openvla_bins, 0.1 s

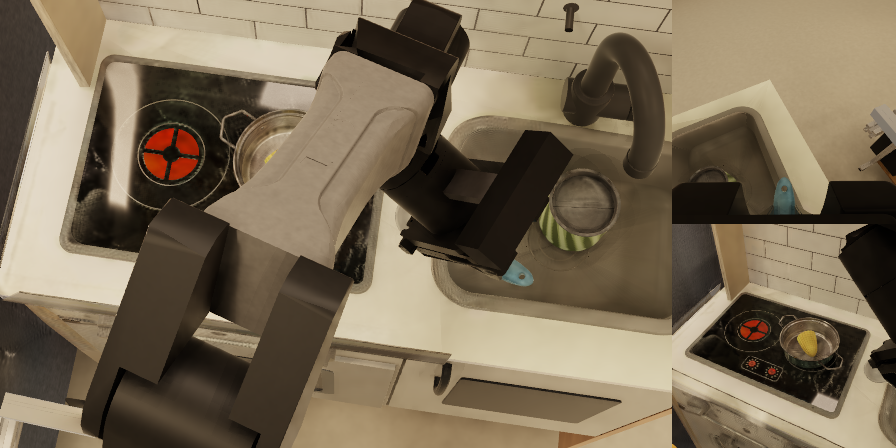R 128 28 816, 69 55 46, -54 82 -18, 16. Camera 876, 0 -29 -96

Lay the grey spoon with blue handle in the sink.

138 126 135 129 129 130 0
